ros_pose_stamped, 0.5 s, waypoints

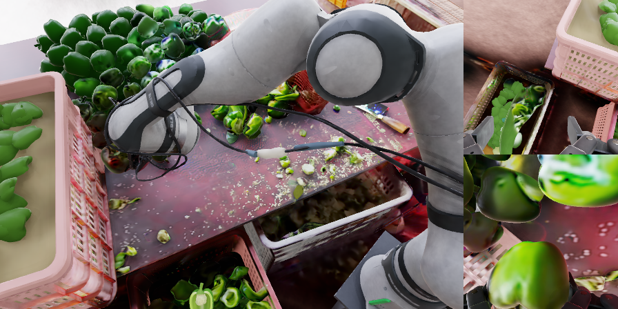R 715 -103 441, 38 48 -79, -88 -6 -47, 78. L 347 447 754, 48 1 -88, -1 -100 -2, 89. Camera 155 -11 1138, 41 -40 -82, -69 -73 1
right_pose: {position: {x: 0.7150, y: -0.1031, z: 0.4409}, orientation: {x: -0.728, y: 0.604, z: 0.006, w: 0.325}}
right_gripper: {position: 0.0782}
left_pose: {position: {x: 0.3471, y: 0.4470, z: 0.7544}, orientation: {x: -0.968, y: 0.005, z: -0.250, w: 0.009}}
left_gripper: {position: 0.0892}

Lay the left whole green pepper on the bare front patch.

right_pose: {position: {x: 0.5961, y: -0.0642, z: 0.4389}, orientation: {x: -0.729, y: 0.603, z: 0.006, w: 0.325}}
right_gripper: {position: 0.0386}
